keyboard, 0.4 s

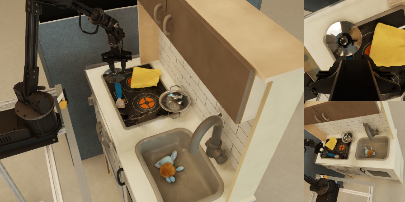R -116 644 810, 6 100 1, 100 -6 1, 30. Camera 775, 0 71 71, 100 0 0

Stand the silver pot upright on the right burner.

> d40 r1 s43 q2 l4
